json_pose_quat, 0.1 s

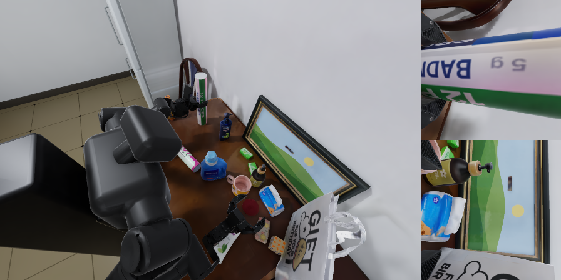R 373 -232 190, 95 12 -28, 12 -99 -1, 108. L 471 503 209, 84 40 -37, 43 -90 0, 69. Camera 89 -313 949, 29 53 -80, 88 -47 0
{"right": {"position": [0.373, -0.232, 0.190], "rotation": [0.041, -0.798, -0.044, -0.599], "gripper": 0.108}, "left": {"position": [0.471, 0.503, 0.209], "rotation": [0.125, -0.807, -0.184, -0.547], "gripper": 0.069}}

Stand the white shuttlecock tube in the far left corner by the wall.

{"left": {"position": [0.470, 0.503, 0.233], "rotation": [0.125, -0.806, -0.183, -0.549], "gripper": 0.029}}
